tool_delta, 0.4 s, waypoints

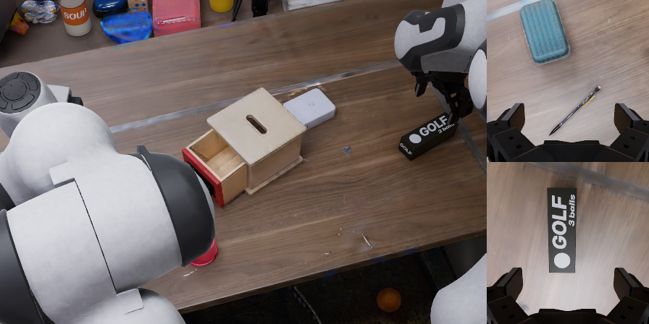R 389 1067 945, 0 100 0, 56 0 -83, 85. L -318 1016 742, -3 96 29, 100 4 -4, 85. Camera 1212, 0 80 60, 100 0 0

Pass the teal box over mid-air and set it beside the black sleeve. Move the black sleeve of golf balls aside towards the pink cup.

R503498505500500499500 L528472567504506472500
